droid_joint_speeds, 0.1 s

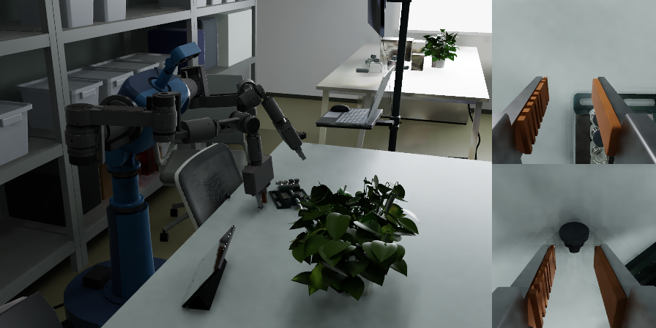R joints 31 112 -35 -93 -78 68, 448 -22 29, 9 14 -99, 19 97 16, 23. L joints -43 94 -60 -66 96 -93, 530 190 142, 46 28 -85, 52 -85 0, 27. Camera 988 -1676 805, -32 88 -34, 94 34 0

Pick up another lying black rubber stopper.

[-0.04, -0.01, -0.03, -0.04, 0.02, 0.02, 0.68, 0.00, 0.00, 0.00, 0.00, 0.00, 0.00, 0.60]
